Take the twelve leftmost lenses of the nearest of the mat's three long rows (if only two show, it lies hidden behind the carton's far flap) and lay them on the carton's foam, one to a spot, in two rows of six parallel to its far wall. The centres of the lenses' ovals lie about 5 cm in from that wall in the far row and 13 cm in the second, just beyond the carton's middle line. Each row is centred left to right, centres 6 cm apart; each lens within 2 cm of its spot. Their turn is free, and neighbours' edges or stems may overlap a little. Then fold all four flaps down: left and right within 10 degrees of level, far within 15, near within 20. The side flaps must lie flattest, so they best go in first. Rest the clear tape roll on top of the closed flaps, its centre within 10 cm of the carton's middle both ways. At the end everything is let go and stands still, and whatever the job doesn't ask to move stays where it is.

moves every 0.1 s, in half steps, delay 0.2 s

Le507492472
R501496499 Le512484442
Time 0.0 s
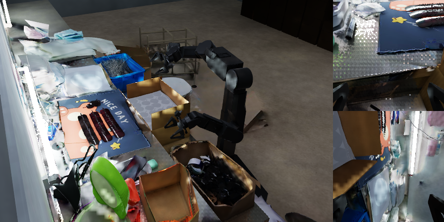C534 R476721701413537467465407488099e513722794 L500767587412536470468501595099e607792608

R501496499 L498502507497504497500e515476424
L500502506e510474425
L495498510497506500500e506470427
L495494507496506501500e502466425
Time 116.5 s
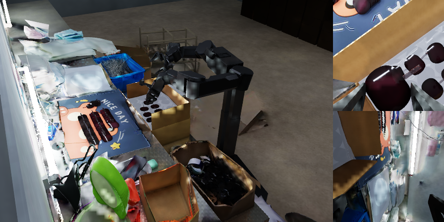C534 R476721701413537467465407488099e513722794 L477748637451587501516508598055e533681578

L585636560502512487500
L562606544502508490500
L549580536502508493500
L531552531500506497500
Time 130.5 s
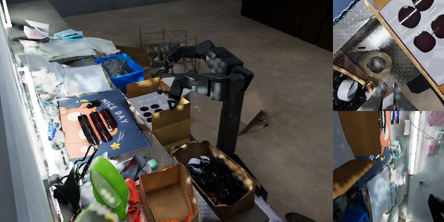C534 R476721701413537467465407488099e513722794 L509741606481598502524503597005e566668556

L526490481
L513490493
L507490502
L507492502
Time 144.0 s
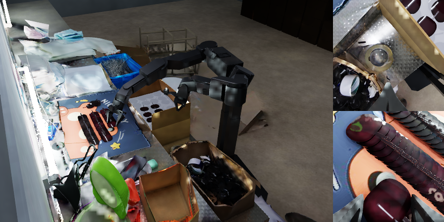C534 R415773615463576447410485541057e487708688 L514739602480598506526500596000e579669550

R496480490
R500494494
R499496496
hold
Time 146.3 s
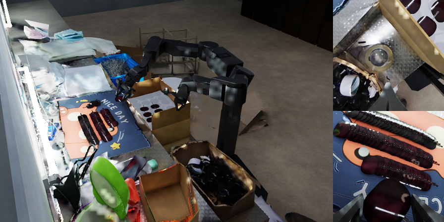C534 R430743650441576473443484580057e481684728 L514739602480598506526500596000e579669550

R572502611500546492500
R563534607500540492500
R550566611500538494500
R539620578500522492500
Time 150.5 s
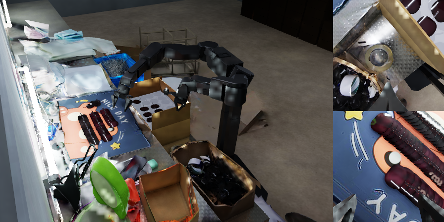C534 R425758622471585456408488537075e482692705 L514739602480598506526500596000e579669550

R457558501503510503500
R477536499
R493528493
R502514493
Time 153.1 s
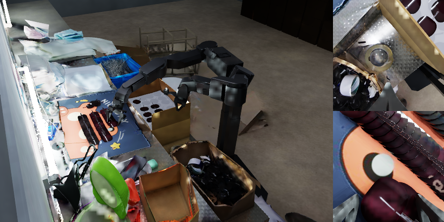C534 R416776621467583454409485538066e486708689 L514739602480598506526500596000e579669550

R506510500500500497494
R504508502501500499494
R504506499500500497494
R504506499500500497494
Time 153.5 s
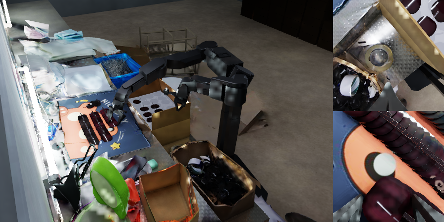C534 R417777621468583454408485537057e486708689 L514739602480598506526500596000e579669550

R501506501500500500494
R501506501500500500495
R503504500501500499495
R502492493500500500507
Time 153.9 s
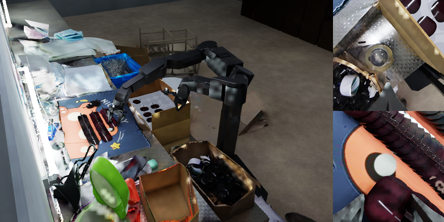C534 R417777621468582453408485537055e486708689 L514739602480598506526500596000e579669550

R499482490
R495466486498500504500
R489450483497500508500
R484438482497498511500
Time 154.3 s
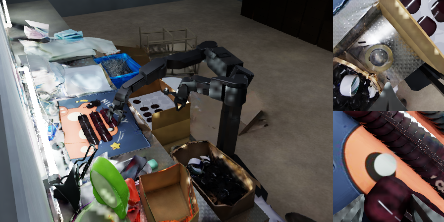C534 R417777620468583454408485537055e486708689 L514739602480598506526500596000e579669550

R487434480495496510500
R485438484497498508500
R488450487497498508500
R492460486497498506500
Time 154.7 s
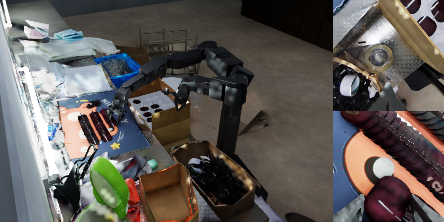C534 R416773620466582454409484538055e486707689 L514739602480598506526500596000e579669550

R492460488497498506500
R489460488497500506500
R489462491497500506500
R492468491498500507500
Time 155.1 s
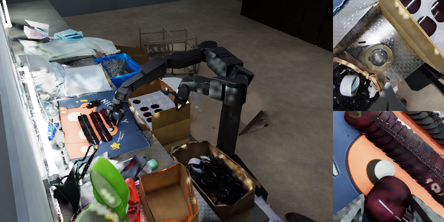C534 R416773619466582454409484537055e486706688 L514739602480598506526500596000e579669550

R496482496
R504494496
hold
hold
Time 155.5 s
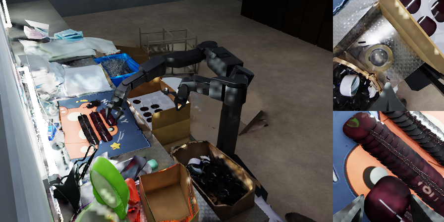C534 R415768618464581453409482538055e486704688 L514739602480598506526500596000e579669550

hold
hold
hold
hold
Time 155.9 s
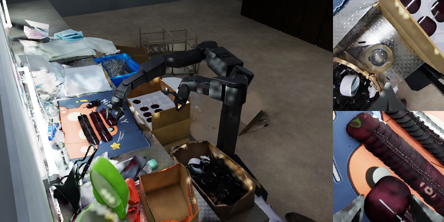C534 R415768617465581453409482537055e486703689 L514739602480598506526500596000e579669550

hold
R508478506500500500508
R521456511
R540418523
R552396531
R576398547496498493500
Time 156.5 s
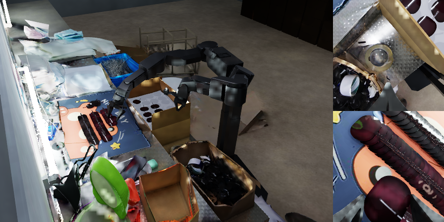C534 R417761620462581455410480539055e484696698 L514739602480598506526500596000e579669550

R589414562495502488500
R591458593496508484500
R584488613497514481500
R582506622497516479500
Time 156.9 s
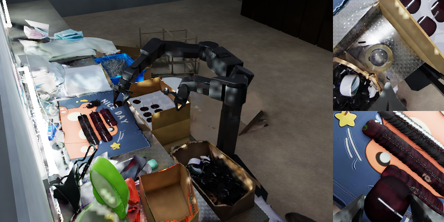C534 R431743638463582456414487549055e482684726 L514739602480598506526500596000e579669550

R581504621495516480500
R578504618494516481500
R576510618494518481500
R563556592495514486500
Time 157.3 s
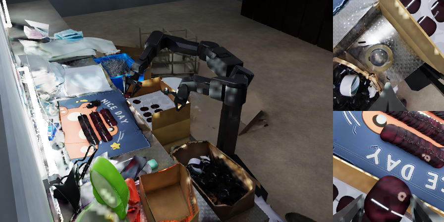C534 R444745663468585459422501563055e486683750 L514739602480598506526500596000e579669550

R552594566496508490500
R541628536502502490500
R536644519506498489500
R518612511505500493500
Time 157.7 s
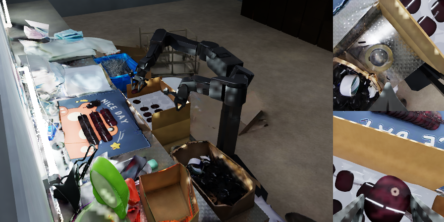C534 R451756675468585458426506567055e489687763 L514739602480598506526500596000e579669550

R508586506
R501562501
R497550506
R491540508
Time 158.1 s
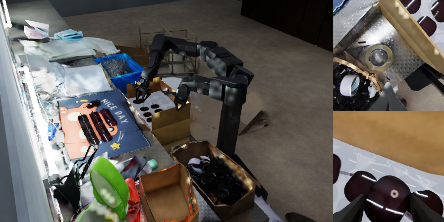C534 R455772675471586458425507566055e487695762 L514739602480598506526500596000e579669550

R493538507
R494532505503502497514
R495524507503502497508
R493518507
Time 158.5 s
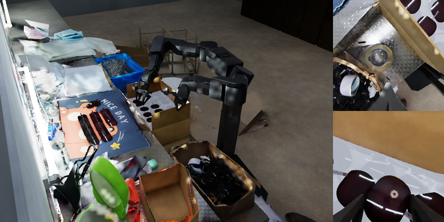C534 R454775675471586458425507566062e487697761 L514739602480598506526500596000e579669550

R493518507
R493518507
R493518507
R497516506
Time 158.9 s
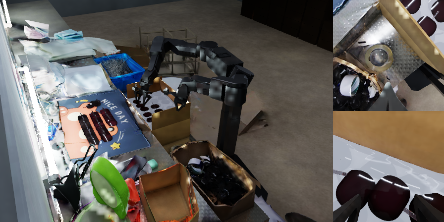C534 R454776675471586459426507566064e486698760 L514739602480598506526500596000e579669550

R500510503
R500504500
hold
hold
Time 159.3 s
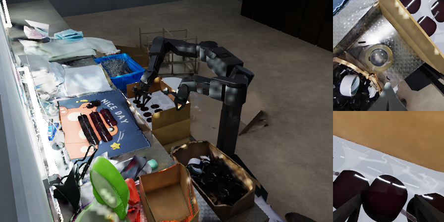C534 R454778676472587460426507567064e486698760 L514739602480598506526500596000e579669550

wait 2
R499478501
R497454500
R494408497
R488364490496500504500
R480338467493494510500
R476344457495492510500
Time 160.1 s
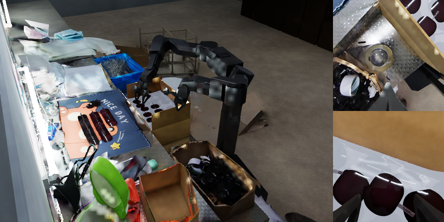C534 R452767676473588462427506568064e487693760 L514739602480598506526500596000e579669550

R458390419500486511504
R434428381499478517500
R424466366502478517507
R415478377503482519506
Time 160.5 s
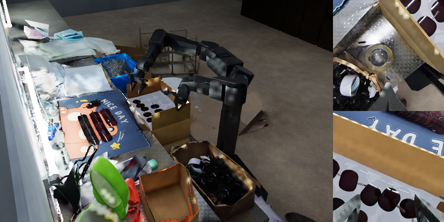C534 R446747661472586458418502558066e486684751 L514739602480598506526500596000e579669550

R406490388503486519507
R407506387504486516505
R412550407504490510500
R411580430501498507500
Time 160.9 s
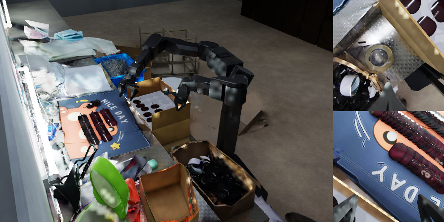C534 R432745635470584455409490541075e482685724 L514739602480598506526500596000e579669550

R422602471503506503500
R428602495503510500500
R448574502500508500500
R453554505500512503500
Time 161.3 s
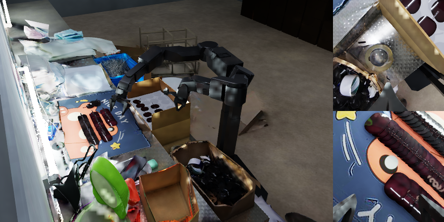C534 R421763622471584454407487536075e482696702 L514739602480598506526500596000e579669550

R476534503
R486528505
R494514505
R494504505
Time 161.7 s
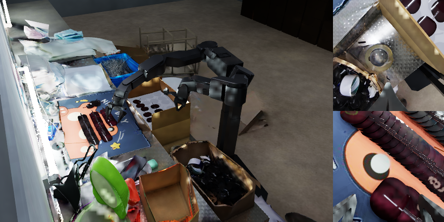C534 R416773622468583455409486540075e484705693 L514739602480598506526500596000e579669550

R499496501
hold
hold
hold
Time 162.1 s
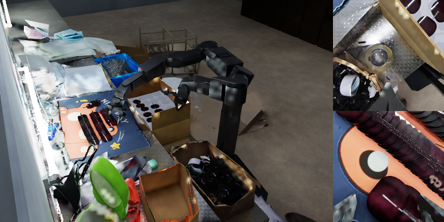C534 R415774623467583455410486541075e485706693 L514739602480598506526500596000e579669550

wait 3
R500496497
R503498497
hold
hold
R503500497
hold
hold
R497510500
R493520501497498500500
R486522508
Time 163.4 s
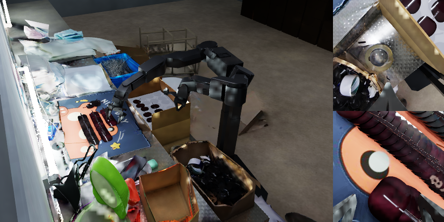C534 R416774622468583455409487539075e485706692 L514739602480598506526500596000e579669550

R488530514501506501500
R494524511
R495512507
R494510505500502500495
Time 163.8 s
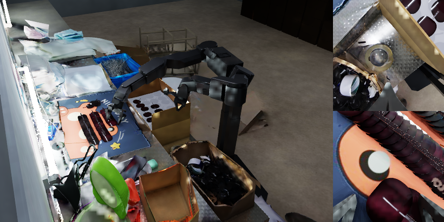C534 R415776623468582453409486539075e486708691 L514739602480598506526500596000e579669550

R494510505500502500495
R493510507500504500494
R497510506500504500494
R497510506501502499494
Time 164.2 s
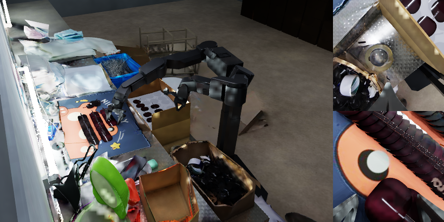C534 R415776623468582453409486539069e486708690 L514739602480598506526500596000e579669550

R501510504501500499494
R494508505501504501494
R501508504501500499494
R504506502501500499494
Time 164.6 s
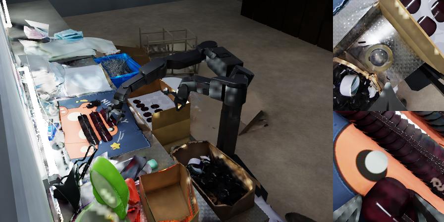C534 R414777623467582453409486540059e486709690 L514739602480598506526500596000e579669550

R500506503500500500494
R503504500499500499494
R504506499501500499495
R503504500501500499495
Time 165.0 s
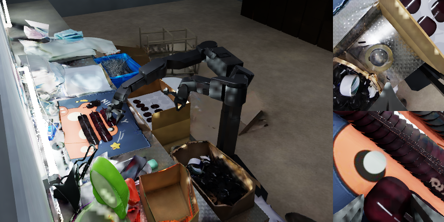C534 R414777623467582453409486540056e486709690 L514739602480598506526500596000e579669550

R502492496500500500507
R498482491500500503500
R493464487498500504500
R489448483498500507500
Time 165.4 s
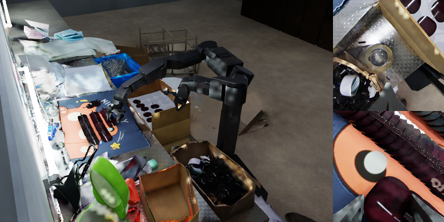C534 R414777623466582454410486540056e486709690 L514739602480598506526500596000e579669550

R487438482497498508500
R487432477494496508500
R488438478494498508500
R490450480495500507500
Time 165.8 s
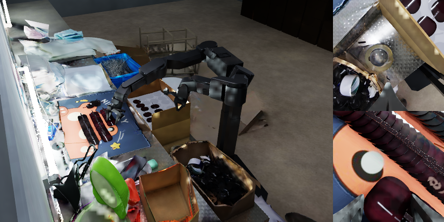C534 R414775623466582454410485540056e486708689 L514739602480598506526500596000e579669550

R492458486497498506500
R492460486497498506500
R492460486495498507500
R492458486495498507500
